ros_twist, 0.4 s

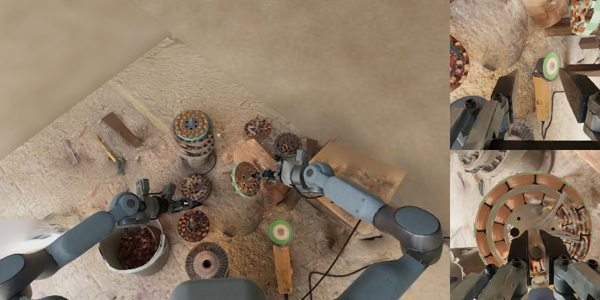R 562 -136 290, 31 65 -70, 3 -74 -67, 13. L 450 88 301, 21 -69 -69, -1 -71 70, 40. Camera 38 -19 1558, 45 -1 -89, -4 -100 -1

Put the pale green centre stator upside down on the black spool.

right_twist: {linear: {x: -0.100, y: 0.058, z: 0.074}, angular: {x: 0.67, y: 0.06, z: 0.09}}
right_gripper: {position: 0.000}
left_twist: {linear: {x: -0.001, y: -0.025, z: 0.081}, angular: {x: -0.67, y: 0.01, z: 0.00}}
left_gripper: {position: 0.040}
